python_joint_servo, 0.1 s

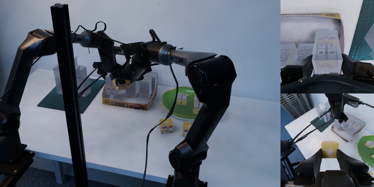R joints 48 72 -54 -3 33 7, 234 -34 238, 43 50 -75, 70 -71 -7, 39. L joints -28 121 -97 16 48 -35, 467 95 109, 40 2 -92, 2 100 3, 51. Camera -732 -358 803, 82 23 -52, 26 -96 0
right.servo_j([0.837, 1.248, -0.944, -0.047, 0.578, 0.122])
right.gripper.move(0.039)
left.servo_j([-0.487, 2.114, -1.688, 0.275, 0.841, -0.611])
left.gripper.move(0.051)

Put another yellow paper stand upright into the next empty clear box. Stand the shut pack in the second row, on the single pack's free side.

right.servo_j([0.833, 1.247, -0.968, -0.035, 0.579, 0.112])
right.gripper.move(0.029)
left.servo_j([-0.480, 2.108, -1.697, 0.269, 0.825, -0.616])
left.gripper.move(0.041)
